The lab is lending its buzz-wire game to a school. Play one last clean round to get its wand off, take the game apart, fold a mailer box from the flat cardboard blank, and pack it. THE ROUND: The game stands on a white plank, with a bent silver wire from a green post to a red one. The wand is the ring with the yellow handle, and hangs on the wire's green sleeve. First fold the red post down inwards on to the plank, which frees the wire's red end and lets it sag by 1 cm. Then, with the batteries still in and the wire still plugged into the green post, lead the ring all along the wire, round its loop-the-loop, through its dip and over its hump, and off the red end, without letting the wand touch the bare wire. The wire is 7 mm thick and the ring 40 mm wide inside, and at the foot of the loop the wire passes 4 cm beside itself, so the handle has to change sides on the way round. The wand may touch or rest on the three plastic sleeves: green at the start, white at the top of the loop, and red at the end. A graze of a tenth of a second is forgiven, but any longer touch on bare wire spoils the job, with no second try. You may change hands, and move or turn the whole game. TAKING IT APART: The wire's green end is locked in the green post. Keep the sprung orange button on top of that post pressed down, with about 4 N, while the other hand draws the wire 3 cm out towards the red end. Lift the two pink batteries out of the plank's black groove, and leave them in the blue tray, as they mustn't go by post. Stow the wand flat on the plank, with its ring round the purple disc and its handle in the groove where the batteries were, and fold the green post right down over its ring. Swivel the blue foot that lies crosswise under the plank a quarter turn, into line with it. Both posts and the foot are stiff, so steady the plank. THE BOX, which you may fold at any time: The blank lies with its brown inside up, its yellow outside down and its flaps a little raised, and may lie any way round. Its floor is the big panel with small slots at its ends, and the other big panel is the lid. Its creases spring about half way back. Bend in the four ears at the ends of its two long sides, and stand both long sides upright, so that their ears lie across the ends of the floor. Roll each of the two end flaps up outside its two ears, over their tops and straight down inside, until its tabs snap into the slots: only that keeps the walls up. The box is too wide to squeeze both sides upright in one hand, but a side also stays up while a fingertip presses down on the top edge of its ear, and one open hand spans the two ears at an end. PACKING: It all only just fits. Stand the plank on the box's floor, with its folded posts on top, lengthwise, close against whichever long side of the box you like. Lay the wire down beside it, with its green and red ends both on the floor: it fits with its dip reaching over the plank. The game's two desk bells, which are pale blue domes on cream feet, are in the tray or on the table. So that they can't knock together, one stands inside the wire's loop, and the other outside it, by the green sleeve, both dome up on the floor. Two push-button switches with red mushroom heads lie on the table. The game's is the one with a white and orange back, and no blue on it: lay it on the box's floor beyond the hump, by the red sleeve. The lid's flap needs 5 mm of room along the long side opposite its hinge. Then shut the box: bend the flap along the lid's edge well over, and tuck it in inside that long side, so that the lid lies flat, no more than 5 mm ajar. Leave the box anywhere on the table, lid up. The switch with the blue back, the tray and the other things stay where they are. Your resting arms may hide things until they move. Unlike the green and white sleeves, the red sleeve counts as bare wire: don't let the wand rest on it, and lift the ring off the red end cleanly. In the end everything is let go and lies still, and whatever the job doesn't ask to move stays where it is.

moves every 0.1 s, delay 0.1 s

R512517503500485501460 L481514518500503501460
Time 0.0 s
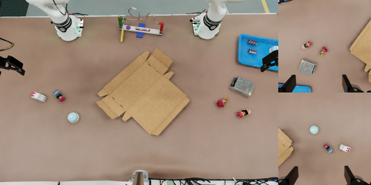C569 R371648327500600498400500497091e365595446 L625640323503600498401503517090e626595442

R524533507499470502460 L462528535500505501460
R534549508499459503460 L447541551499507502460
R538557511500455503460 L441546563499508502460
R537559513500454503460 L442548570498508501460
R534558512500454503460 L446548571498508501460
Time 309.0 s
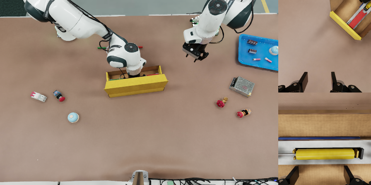C569 R491761358504598482599499514089e400630411 L573706381500600499424501565050e634590472

R500499499497502501500
R500499503
R499499506
R498499508
R496498510
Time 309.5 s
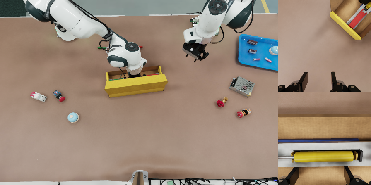C569 R491762359504598481599499513089e400630412 L573706381500600499424501565050e634590472

R495498510
R494498513
R493498515
R492498516
R492498516
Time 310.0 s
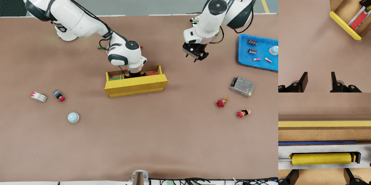C569 R492762362504598481599499514089e401629413 L573706381500600499424501565050e634590472

R491498513
R491499512
R491501511500502502500
R491501510
R491501509
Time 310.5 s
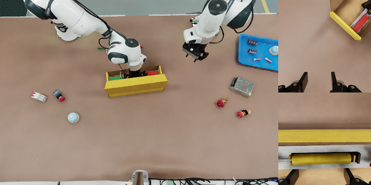C569 R492762365504598481599499514089e401627414 L573706381500600499424501565050e634590472

R491501508
R492501508
R492501508
R492501508
R492501507
R494501505
R495501503
R497500502
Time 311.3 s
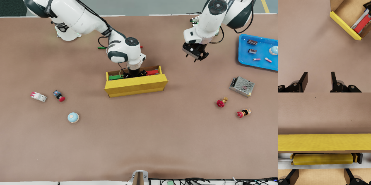C569 R490762367502598481599500513089e401626415 L573706381500600499424501565050e634590472

R498500501
hold
hold
hold
hold
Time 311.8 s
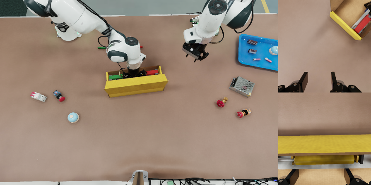C569 R490762367502598481599500511089e401626415 L573706381500600499424501565050e634590472

hold
hold
R499488496 L523507484501504497512
R498475492501499501500 L545514467503508495512
R497451493 L564519452503512493512
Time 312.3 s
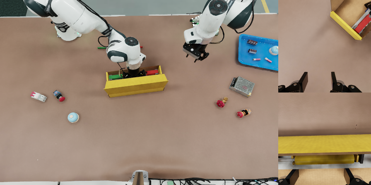C569 R489761367502598482599500511089e400624417 L577706379501600500425501566061e633590470

R498429494499498501500 L573523442504513492500
R497418509498500500500 L574525438504513491500
R494417524 L572526438504514491500
R484434543499511497460 L569526438504514491500
R475450554501520495460 L567527439504514492500
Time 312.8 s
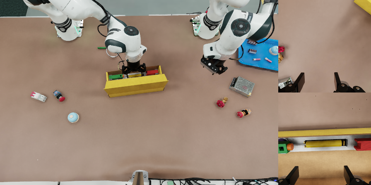C569 R490741370502598483600500509088e395614424 L601712363506600503434502575062e630591461

R462468561503533494460 L568527438504514492500
R456479564503541493464 L569527438504514492500
R454484566503545493481 L571526439504514492500
R455485567502546494487 L571527439504514492500
R453484568501547496500 L571527441505514492500
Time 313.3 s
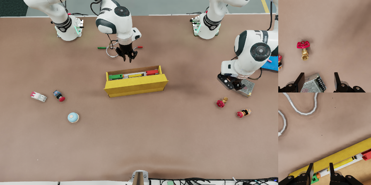C569 R475732399501600492591496459035e386599446 L629719342516599506447503585062e623596442

R451483567501547498500 L571527443506514493500
R452483566500547499500 L569528443506514494500
R454482564499547499500 L567529442506514494500
R458483565499545499500 L567529442506513495500
R461484566500543499500 L567528442505513495500
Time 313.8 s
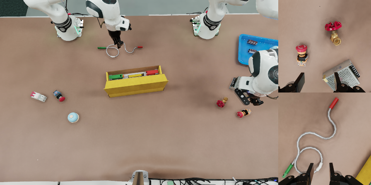C569 R460731425499600500554501416035e379593471 L652724325525596508461503592062e620604425

R475486544498529499500 L547523457504509497500
R486487522497516500500 L526519473503506499500
R497489505497506500500 L507515486503503501500
R504492500 L497511494502502502500
R508494500 L496508497502502503500
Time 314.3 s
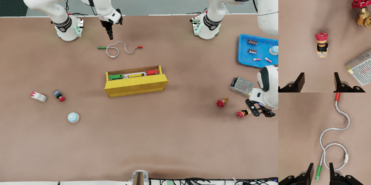C569 R450729439500600500526500403035e369594491 L667729313532595507468503595062e621613413

R508494500 L497508499502502503500
R508494500 L499508499502501502500
R508495500 L500508499
R506496500 L501506499
R503499499 L501503499
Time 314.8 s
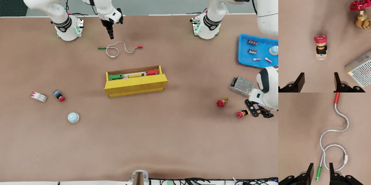C569 R452727439500600500525500403035e369594491 L666731312530595509469501595062e621614412

hold
R499502499
R499502499 L500498500
R499502500
hold
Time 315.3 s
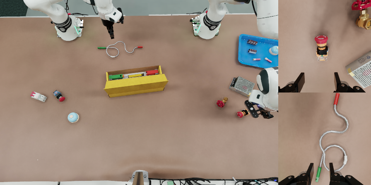C569 R452727439500600500525500403035e369594491 L667731312530595509469501595062e621615411

hold
hold
hold
hold
hold
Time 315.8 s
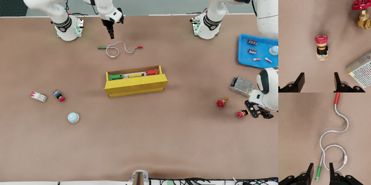C569 R452727439500600500526500403035e369594491 L667731312530595509469501595062e621615411

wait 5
R500515498 L499514500500499501500
R499530498 L499529499499498501500
R498537498 L499537498499497501500
R497543500 L501544496498498500500
R498541501 L501543494498498499500
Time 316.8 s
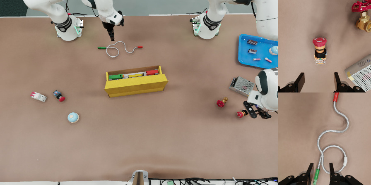C569 R451735438499600499526499403035e373593485 L666737313528595510468499595062e621617409

R499536501 L501538494498498499500
R499525502 L501526494497498499500
R500521502 L501521493497498499500
R500517502500500498500 L501518493497498499500
R500514501 L501516493497498499500
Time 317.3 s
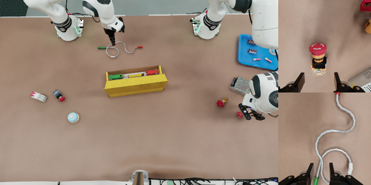C569 R452744437499600501526501403035e380593472 L666747313528595510468499595062e621622405

R499513502 L501517493497499499500
R498513502 L501517493497499499500
R497513502 L501517493
R497511502 L501515494
R496510502 L501514496499499499500
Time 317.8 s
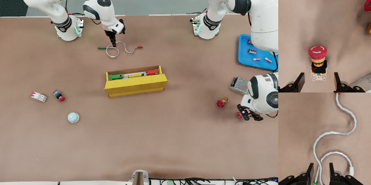C569 R452748437500600500526500403035e383593466 L666751313528596510468500595062e621623404

R495510501499499500500 L501513498
R495508501 L501511498
R495506501 L501509497
R496504502 L501507496
R497503502 L501507496
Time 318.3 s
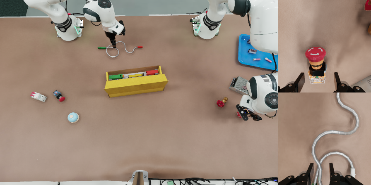C569 R452750437500600500526500403035e384594462 L666752313528595511468499595062e621624403

R497502502 L501506496
R497502502 L501506496
R497502502 L500505497
R497501501 L500503498
R498500500
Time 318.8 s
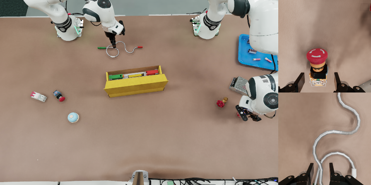C569 R451751438500600500526500404035e384594462 L666754313528595509467500594062e621625403

hold
L501498499
L501498499
L501498499
L501498500
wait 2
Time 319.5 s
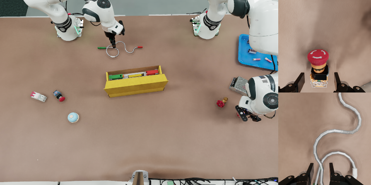C569 R451751438500600500526500404035e384594462 L666754312528595509467501594062e621625403

hold
R499499499500500500466 L501499501501501499460
R499499499500500500466 L501499501501501499460
R499499499500500500467 L501499501501501499460
R499499499500500500484 L501499501501501499460
R499499499500500500492 L501499501501501499462
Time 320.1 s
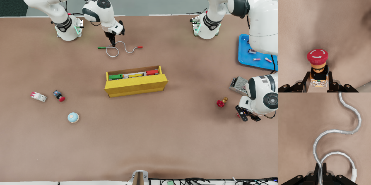C569 R451751438500600500526500404009e384594462 L666754312528595509467501594038e621625403

R500499499500500500492 L501499501501501499462
R500499499500500500492 L500499501501500499462
hold
hold
hold
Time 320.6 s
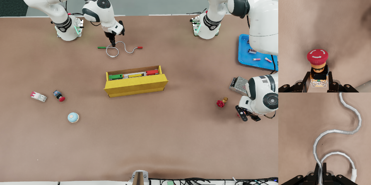C569 R451751438500600500526500403009e384594462 L666754312529595510468500595038e621625403

hold
hold
hold
hold
hold
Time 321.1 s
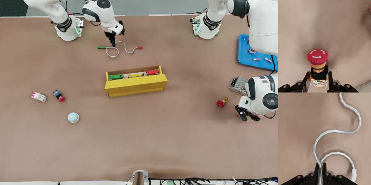C569 R451751437501600500526500403009e383594463 L666754312529595510468500595038e621625403

hold
R500481499499499501492 L501481503501501499490
R500462497 L501462505
R503445495497499500492 L499446505501502499490
R507432493495499499492 L497436506
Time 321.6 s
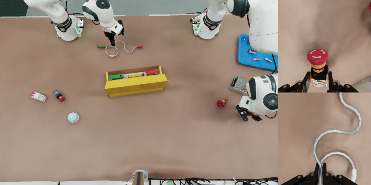C569 R451747438500600503526503403009e382593468 L667750312531595511468500595038e621624404

R510425484495498500492 L488440509499506502490
R511423476498498501492 L480448511498510503490
R519437462501498501492 L461465525499520503490
R526454453504497500492 L444479539501529503490
R534477438505497500492 L431489548501536504490
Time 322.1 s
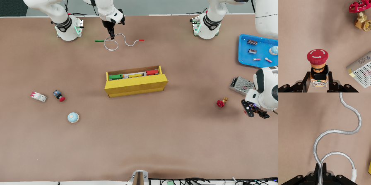C569 R456719430501600498529498404009e373594487 L661730313534594506481501598038e620612415

R537494424505497501492 L423493552500539505490
R541506415506496501492 L423493554500540505490
R544512412508496501492 L425491555500541505490
R547519413507496500492 L426489554500541505490
R548524414506497501492 L427489554499541505490
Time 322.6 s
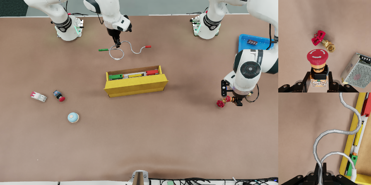C569 R467714403501600497537497407009e380594466 L634728327533594492527499596038e618600431

R541532419505500501492 L427489553499540504490
R533538423504502502492 L428489553499540504490
R523537426503502501492 L428488552500540504490
R516534428 L429488551500541503490
R510526447 L430488551499541503490
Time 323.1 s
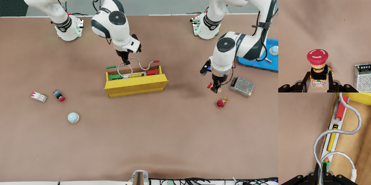C569 R477721379502600501539500408009e385601438 L610726341526595480565498576038e621594445

R505520465 L430488551499540503490
R502516481499501503492 L430488552500539504490
R499514488498500503492 L430488552500538504490
R497514489498500503492 L434489549500537503490
R495514488498501503492 L436491547500536502490
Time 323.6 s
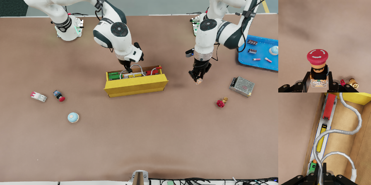C569 R480723371503600501539500408009e387607429 L581724359512595471594499534038e623591456

R496513489499502503492 L457493534500525502490
R499511492 L476494523500516503490
R502508496 L491495513501508503490
R503504499 L498495508500505503490
L499495508500503503490
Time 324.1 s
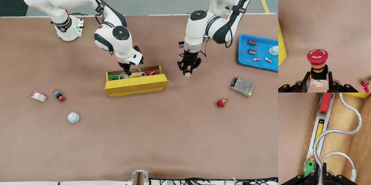C569 R479727368500600501537501407009e389608427 L570723365507595470599497515038e624591459

R500497501 L499495508500503504490
R499496501 L500495507501502503490
R498497501 L501496506501501503490
R498498501 L501497503
R497498501
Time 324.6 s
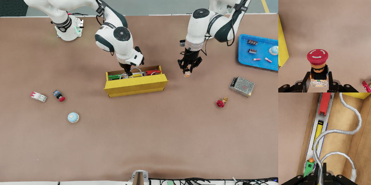C569 R479727368500600501537501407009e389609426 L570722367504595470599500513038e626590461

R497498501
R497498501 L498502499
R497498501 L498502499
R498498501 L498502499
R498499501 L498502499
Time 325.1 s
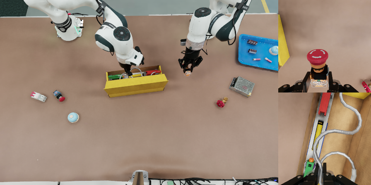C569 R479727368500600501537501407009e389609427 L571722368503595470599501513038e626590462

R498500502 L498502499
R498501502 L499502499
R498501502 L499502498
L499502498
L500502498
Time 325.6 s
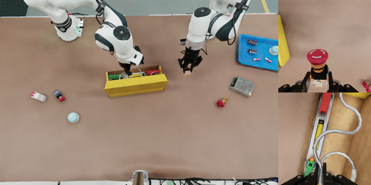C569 R479726368500600501537501407009e389608427 L570722368503595470599501513038e626590462

L499502498
L499501498
L499500497
L499499497
L499499498
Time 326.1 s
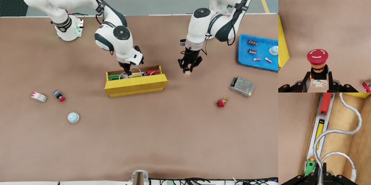C569 R478726368500600500537501407009e389608427 L570722367503595470599500513038e626590462

hold
hold
hold
hold
hold
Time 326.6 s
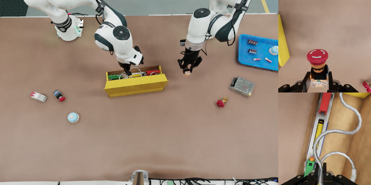C569 R478727368500600500537500407009e389609427 L570722367503595470599501513038e626590461

R500504497501499505492
R499508494502498511492
R502515492501498511492
R509521488500499508492
R513528489500499505492
R512531491501500503492
R511527495502499501492
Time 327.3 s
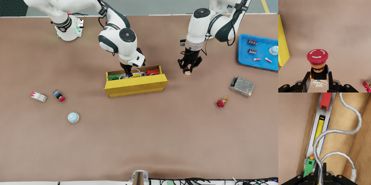C569 R478731368492600501538504408009e392612424 L570722367503595470599501513038e626590461

R512522498503499499492
R510521497503499496492
R506522496502499493492
R502527493501499493492
R497531493501499494492
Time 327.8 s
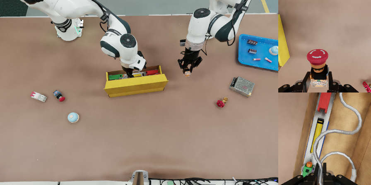C569 R480737367497600502538503408009e392615421 L570722367503595470599501513038e626590461

R496526495501498496492
R499525497501498498492
R502522498
R504521498
R504519498
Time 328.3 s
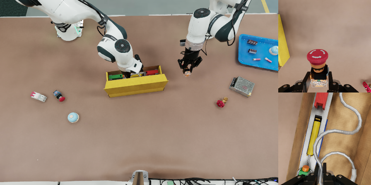C569 R479744367501600503537503407009e391616419 L570722367503595470599501513038e626590461

R504519496
R503519495
R503518495
R502516497
R500514499
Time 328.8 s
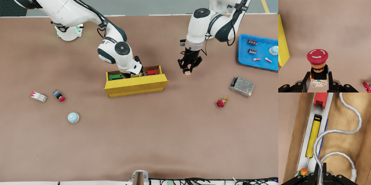C569 R479747367501600504537503407009e392618417 L570722367503595470599501513038e626590462

R501511499500497502492
R501510498499498502492
R501509497
R501509497
R501509497
R502509497
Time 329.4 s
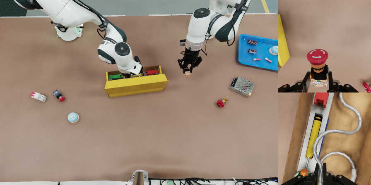C569 R478748367501600504538503407009e392618417 L570722367503595470599501513038e626590462

R502508498
R504506498
R504503497
R504500496
R502500497
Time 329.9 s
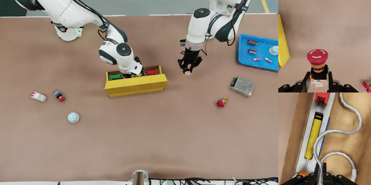C569 R479750367500600503539503408009e393619417 L570722367503595470599501513038e626590462

hold
hold
hold
R498499501
R498499501
R498499501
R498499501
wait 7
R499500502
R499500504
R497498505501499500516
R495497506502499500516
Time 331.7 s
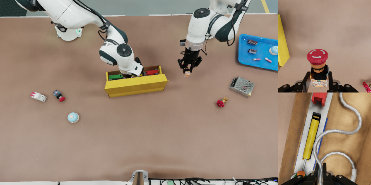C569 R479750366500600503539503408009e393619417 L570722367503595470599501513038e626590462

R494483506502499501516
R495468505501499500505
R492454513 L499501500
R488445521 L498503501501499499490
R479445532500499497500 L476504497
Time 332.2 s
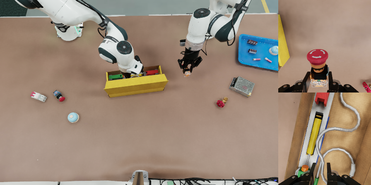C569 R478742368498600503538504408025e391615421 L570722367504595470599500513038e625591461

R470449538499499497500 L453506492
R452462530499499497500 L432507487
R438475520 L419510483
R425488505 L414515481
R419496494 L414517479
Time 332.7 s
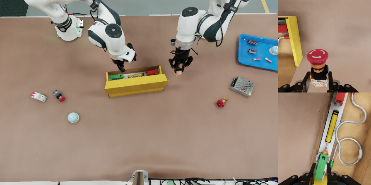C569 R466728376498600503538503408025e383603434 L554721367504595469599501513038e619592457

R419499490 L422524476501500500490
R421500489499500497500 L428530474500501500490
R425499488498500497500 L445538475
R427497487498499497500 L458544476
R433499481499498497500 L474535480
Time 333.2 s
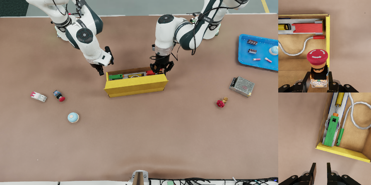C569 R433729371498600505538505408025e376596446 L529729362503595470599501513038e602598445

R437500475500497498500 L483524484
R446501462499500499516 L489513487
R452501453498502500516 L492506490
R461501438496502502515 L494504491
R469502425496501503500 L495505493
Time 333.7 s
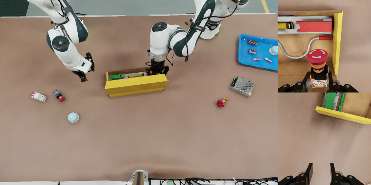C569 R409729359495600503536504407041e372596445 L525733359504595470599500513038e596602440

R477505416497501503500 L497506494
R481508411497501503500 L498506496
R481510407497502504500 L499504498
R480511406497502504500
R480509408497502504500
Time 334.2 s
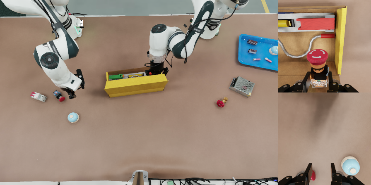C569 R397728329487599497535501406041e368603429 L524735358503595469599500512038e595603439

R481507409497501504500 L501498500
R489506434498501503500 L501498500
R498506458 L502498501
R504506479 L502498501
R506503490 L502498501
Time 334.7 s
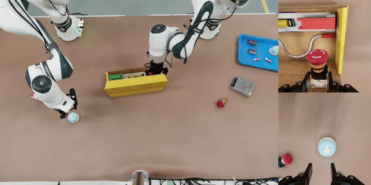C569 R391729308484599495532501405041e366613415 L524735358503595469599500512038e595603438

R504501494 L501498501
R502501495 L501498501
R501502495 L501498501
R501503496 L501498501
R501503497 L501498501
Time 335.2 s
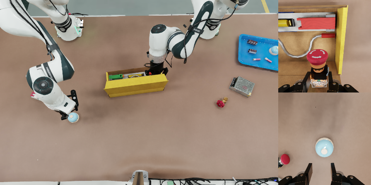C569 R392729307483598494533500406041e367614414 L524735358503595469599500512038e595603438

R500502498 L502499501
L502499501
L502499502
L502500502
L502500502
